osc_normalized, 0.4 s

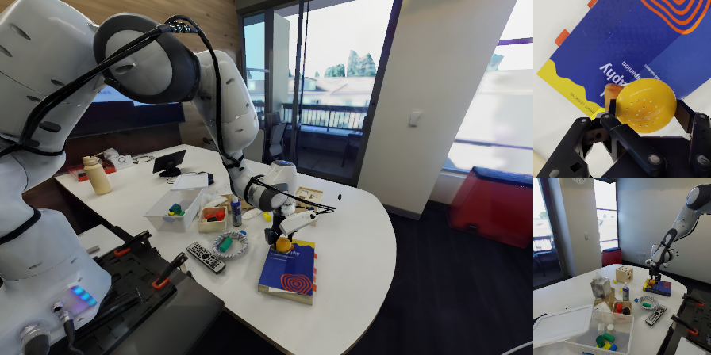R 492 -316 92, 1 -1 -100, -87 50 -2, 72. Camera -7 -537 643, 78 45 -43, 50 -87 -1

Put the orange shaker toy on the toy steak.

[0.044, 0.010, -0.077, 0.006, 0.002, 0.001, 0.27]
